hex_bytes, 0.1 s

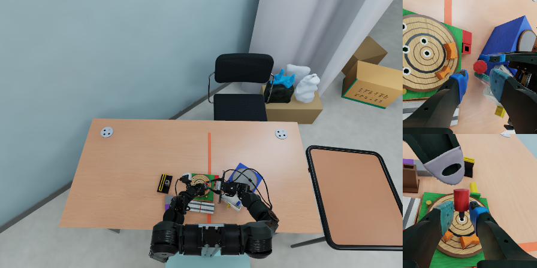R 30 1189 385, -93 25 25, 18 -26 95, 15. L -1 1166 372, 51 63 59, 79 -62 -2, 22. Camera 1320, 0 86 51, 100 0 0

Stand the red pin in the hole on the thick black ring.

800800800800800800FFF7FC7F281D8017FE80AC31
